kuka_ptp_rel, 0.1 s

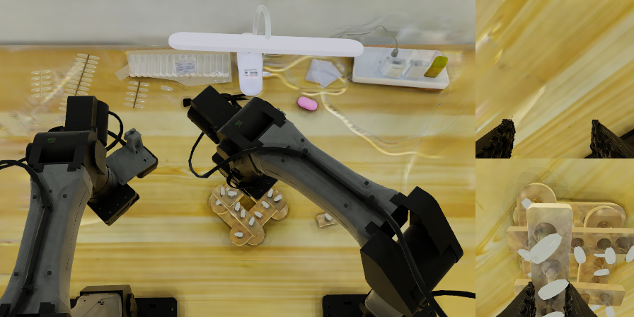R joints 45 102 81 -68 0 89, 228 3 111, 0 0 -100, -70 -72 0, 21. L joints 1 74 55 -72 0 46, 196 234 112, -1 0 -100, -71 -71 1, 54. Camera 1 22 967, 30 0 -96, -1 -100 0

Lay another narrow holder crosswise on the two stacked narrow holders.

R: PTP_REL {A1 0.19, A2 0.41, A3 0.30, A4 0.13, A5 0.00, A6 0.22}
R: GRIP(10.4)
L: GRIP(54.1)
